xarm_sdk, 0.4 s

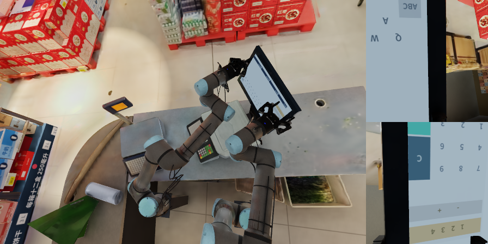R 508 -444 555, 61 -77 -19, 79 60 11, 88. L 795 -290 551, 61 -78 -18, 79 60 10, 0. Camera 144 -199 1398, 33 25 -91, 9 -97 -24
right.set_servo_cartesian([508.3, -443.8, 555.0, 149.8, 77.5, 97.6])
right.set_gripper_position(850)
left.set_servo_cartesian([794.6, -290.4, 551.4, 151.1, 78.2, 98.6])
left.set_gripper_position(0)

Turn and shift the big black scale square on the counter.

right.set_servo_cartesian([512.8, -449.1, 553.5, 151.4, 77.2, 99.6])
left.set_servo_cartesian([797.2, -296.9, 545.7, 152.8, 77.2, 100.3])
left.set_gripper_position(4)
